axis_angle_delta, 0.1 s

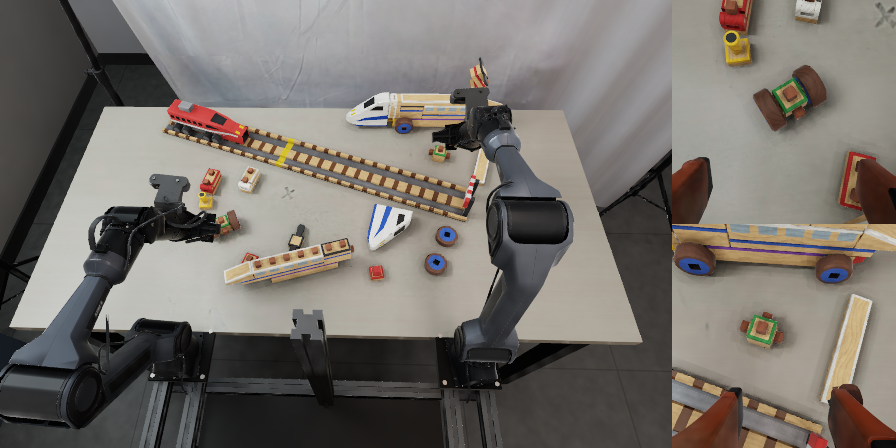R 465 -314 174, 56 -7 -83, 0 -100 9, 51. L 230 276 165, 50 -5 -86, -11 -99 0, 82. Camera -192 -49 903, 50 3 -86, 3 -100 -2

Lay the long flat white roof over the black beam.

right position: 1.5 -2.2 -2.5; rotation: 0.24 0.16 -0.96 4.7; gripper: 5.1
left position: 0.0 0.0 0.0; gripper: 8.4
